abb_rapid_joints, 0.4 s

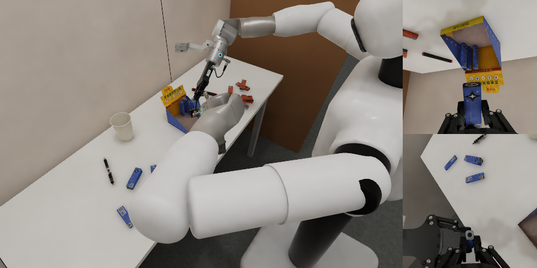R joints 101 24 -104 -62 107 52 37, 503 43 225, -10 76 -64, 66 -43 -62, 11. L joints -103 51 109 -121 66 -12 -40, 476 62 196, 66 -43 -62, 48 87 -9, 26. Camera 64 535 750, 44 -51 -74, -77 -64 -1
T_ROB_R: MoveAbsJ [101.1,23.8,-104.3,-61.5,106.7,52.4,37.2], vmax, fine, tool0;
T_ROB_R: g_MoveTo 11.4;
T_ROB_L: MoveAbsJ [-102.8,51.3,109.5,-120.6,65.6,-11.9,-39.8], vmax, fine, tool0;
T_ROB_L: g_MoveTo 25.6;

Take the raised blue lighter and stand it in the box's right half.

T_ROB_R: MoveAbsJ [102.1,23.1,-106.5,-60.5,107.6,51.6,38.8], vmax, fine, tool0;
T_ROB_R: g_MoveTo 0.0;
T_ROB_L: MoveAbsJ [-105.1,57.1,109.2,-125.8,65.0,-14.1,-40.1], vmax, fine, tool0;
T_ROB_L: g_MoveTo 40.2;
